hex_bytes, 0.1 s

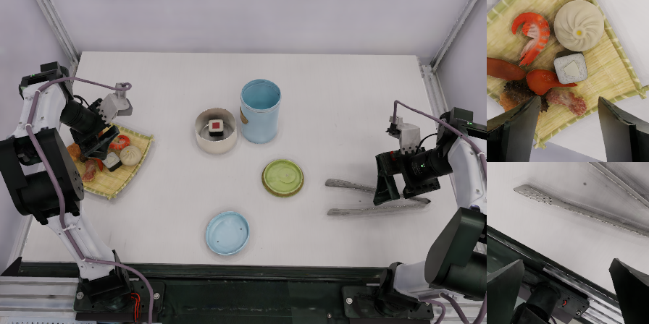R 336 815 383, -40 90 18, 88 32 34, 87. L -363 840 537, 35 92 18, 50 -2 -87, 58. Camera 945, 0 87 50, 100 0 0

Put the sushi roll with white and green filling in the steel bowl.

8008008008008008000007E080C87A8087307F7555
